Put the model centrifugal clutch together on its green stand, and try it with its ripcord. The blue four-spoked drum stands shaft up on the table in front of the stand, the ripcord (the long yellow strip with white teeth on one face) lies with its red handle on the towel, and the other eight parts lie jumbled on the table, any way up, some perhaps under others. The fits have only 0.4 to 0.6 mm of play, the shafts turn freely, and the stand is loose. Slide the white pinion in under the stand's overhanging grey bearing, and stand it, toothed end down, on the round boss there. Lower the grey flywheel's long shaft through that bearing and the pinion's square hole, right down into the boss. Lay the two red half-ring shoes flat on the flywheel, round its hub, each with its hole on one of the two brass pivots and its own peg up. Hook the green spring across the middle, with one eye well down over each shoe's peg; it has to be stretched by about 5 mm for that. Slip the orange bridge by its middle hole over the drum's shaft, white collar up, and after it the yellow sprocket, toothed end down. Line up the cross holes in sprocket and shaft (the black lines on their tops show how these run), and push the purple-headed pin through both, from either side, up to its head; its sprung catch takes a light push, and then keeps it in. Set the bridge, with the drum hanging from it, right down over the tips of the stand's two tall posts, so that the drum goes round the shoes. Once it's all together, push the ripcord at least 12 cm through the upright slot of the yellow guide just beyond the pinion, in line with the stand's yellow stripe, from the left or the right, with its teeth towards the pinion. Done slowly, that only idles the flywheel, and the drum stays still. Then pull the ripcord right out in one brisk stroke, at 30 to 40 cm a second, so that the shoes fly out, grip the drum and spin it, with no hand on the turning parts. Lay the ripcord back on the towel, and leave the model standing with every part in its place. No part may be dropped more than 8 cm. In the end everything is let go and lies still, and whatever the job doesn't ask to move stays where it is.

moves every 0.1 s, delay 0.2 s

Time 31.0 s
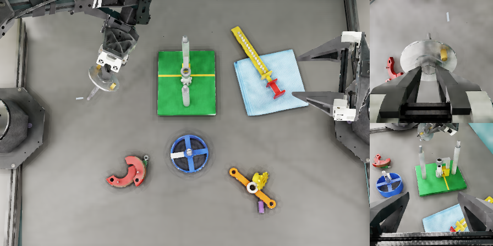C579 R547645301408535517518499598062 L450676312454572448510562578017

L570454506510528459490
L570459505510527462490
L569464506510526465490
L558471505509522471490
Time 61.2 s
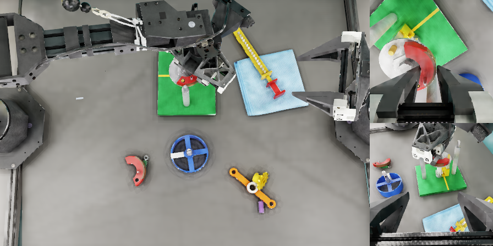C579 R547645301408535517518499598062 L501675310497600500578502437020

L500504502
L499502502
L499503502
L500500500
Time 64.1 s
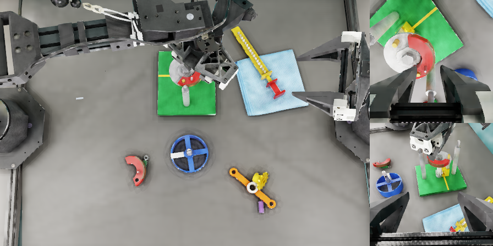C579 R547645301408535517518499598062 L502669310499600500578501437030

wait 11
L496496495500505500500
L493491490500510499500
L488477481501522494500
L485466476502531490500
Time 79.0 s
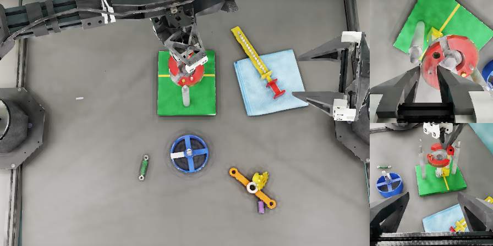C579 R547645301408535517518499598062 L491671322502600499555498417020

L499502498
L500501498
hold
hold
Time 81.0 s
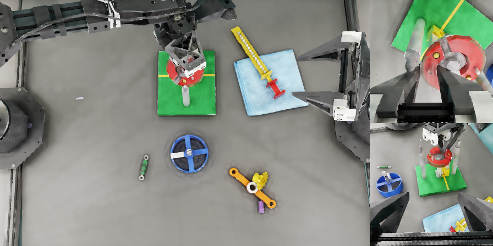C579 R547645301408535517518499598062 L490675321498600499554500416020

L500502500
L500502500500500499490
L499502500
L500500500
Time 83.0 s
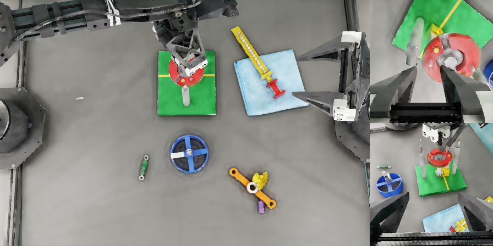C579 R547645301408535517518499598062 L491671321498600498555500416030

L502489500
L502489500
L502489500
L502489500
L502489500
L502492500
L502495500
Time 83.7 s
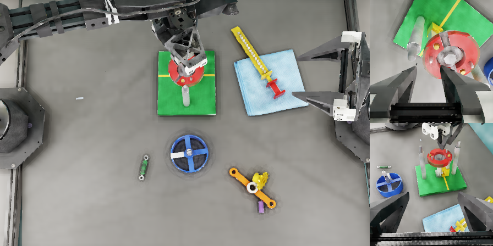C579 R547645301408535517518499598062 L490670321498600498554500416030

L502497500
L501498501
hold
hold
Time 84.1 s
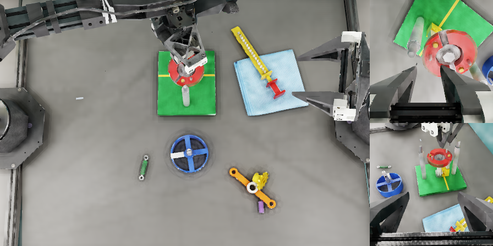C579 R547645301408535517518499598062 L491669321499600499554500416030

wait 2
L494502495500498501500
L487503489499495502500
L476503475499490503500
L469504465499486503500
L463506452500482502500
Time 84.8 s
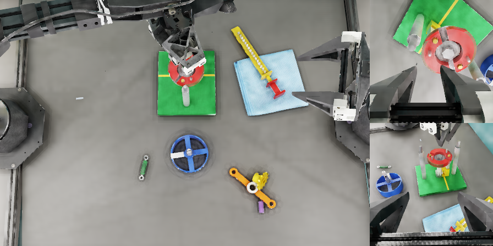C579 R547645301408535517518499598062 L488668318499600499560500420030

L458509444500480502500
L459515438500480502506
L462519438500480502506
L469525437500480502506
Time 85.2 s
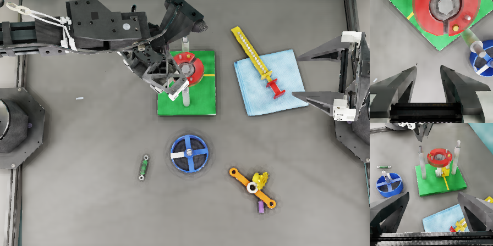C579 R547645301408535517518499598062 L476668300500600499579499438032

L474530436500480502500
L481539438501480503500
L486546440501481505500
L491545453501485505500
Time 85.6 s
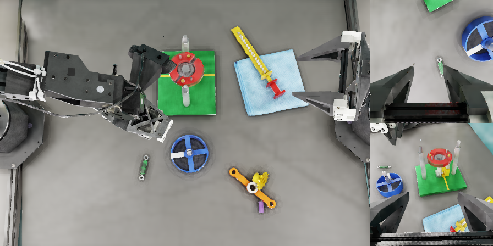C579 R547645301408535517518499598062 L470674277503600499592497462037

L494542464501488504500
L494534480501493504500
L493528491501496504500
L493520500501498504500
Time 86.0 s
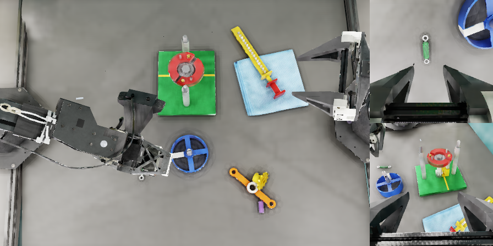C579 R547645301408535517518499598062 L470683262504600499597496477037

L493515502501499504500
L492513503501500505500
L491514503501500505500
L491514503502500505500
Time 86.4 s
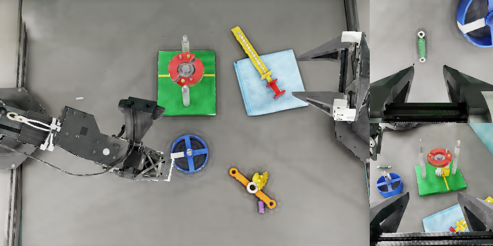C579 R547645301408535517518499598062 L471685260505600498598494479037

L491513504502500505500
L491513503501500505500
L493512502501500504500
L496507502
L497504502
L498502501
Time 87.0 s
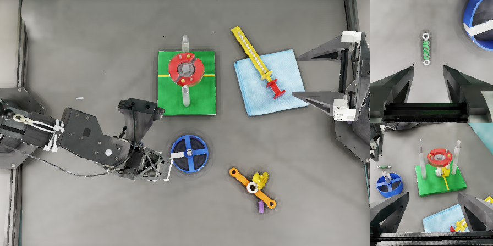C579 R547645301408535517518499598062 L469688261502600499598498479037

hold
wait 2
L499504501
L498507500500500501500
L499511500500500501493
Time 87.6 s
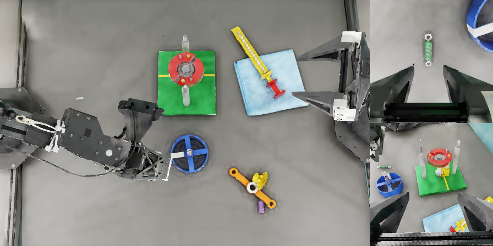C579 R547645301408535517518499598062 L469689261501600499598499479037

L500514500500499501493
L501516500500499500491
L501517500500499500494
L501516500
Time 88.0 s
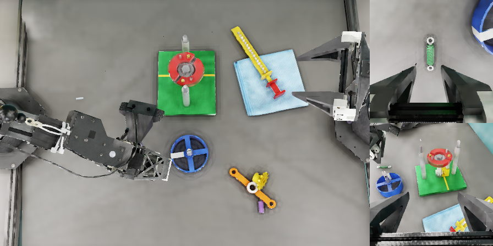C579 R547645301408535517518499598062 L468693261500600500598500479030

L501515500
L502513500
L501512500
L501508500
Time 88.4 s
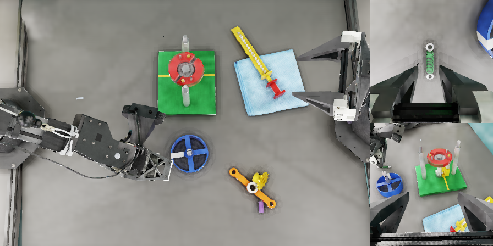C579 R547645301408535517518499598062 L468699261500600500598500479026

L501505500
L501503501
hold
hold
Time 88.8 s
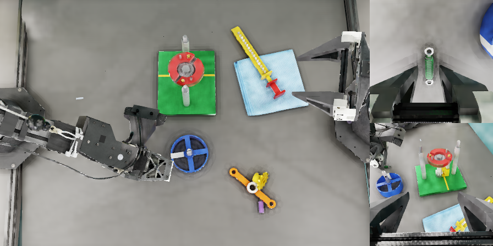C579 R547645301408535517518499598062 L468701261500600500598500479026

hold
hold
L500500501500499499474
L501499500500500499474
L500499500500500500488
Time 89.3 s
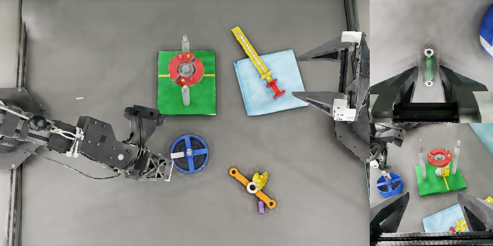C579 R547645301408535517518499598062 L468701261500600500598500479013

L500499500500500500492
L501499500500500499492
L501499500500500499492
L504489499500500498492
L508479497499500496492
L506472497499500497492
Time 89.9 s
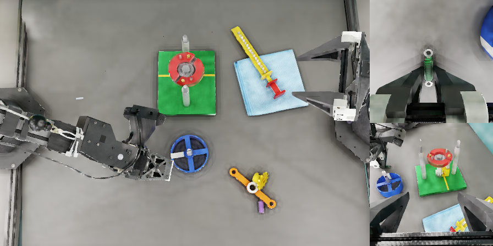C579 R547645301408535517518499598062 L468701261500600500598500480010

L504469497
L503473498500501499492
L503479498
L502489498500500500492
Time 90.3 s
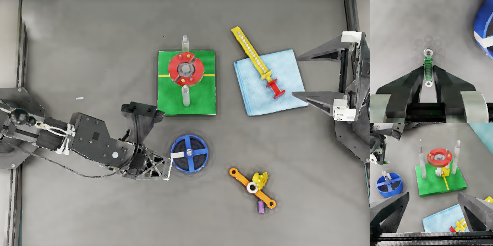C579 R547645301408535517518499598062 L468694261500600500598500480010

L502494499
L503496498
L504496498
L503496498
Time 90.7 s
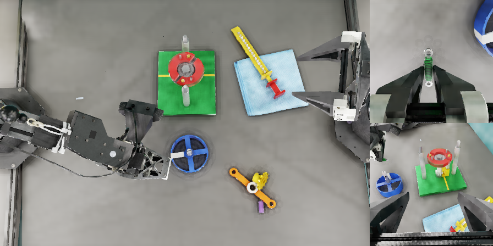C579 R547645301408535517518499598062 L468692262499600500598501480010

L503496498
L503496498
L503496498
L503496498
L504496499
L502497499
L501498499
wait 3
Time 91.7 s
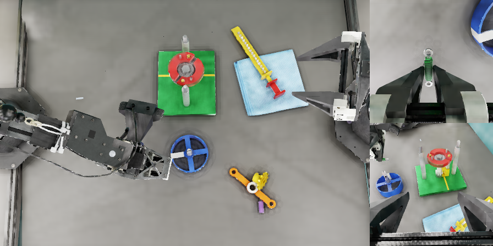C579 R547645301408535517518499598062 L468692261500600500598500480010

hold
L503492505500499499492
L506485510500497497492
L512470519500493495492
L515460527501491494492
L519451537502488493492
